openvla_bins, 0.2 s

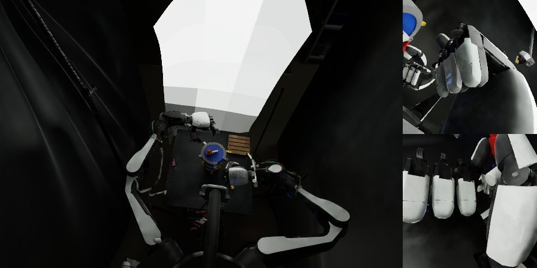R 149 190 1127, -19 35 92, 96 -13 25, 10, tips 39 90 66, 41 54 70, 22 74 4, 36 74 -10, 49 73 -28. L 27 16 1155, 38 82 42, 89 -45 8, 64, tips 22 -115 86, 21 -25 88, 23 -73 23, 40 -70 13, 57 -68 2. Camera 1168, 3 -56 -83

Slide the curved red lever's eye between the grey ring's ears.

128 124 129 127 130 128 0 128 128 128 128 128 128 128 128 128 128 128 128 128 128 128 128 128 128 128 128 128 191 128 128 128 128 128 128 128 128 128 128 128 128 128 128 128
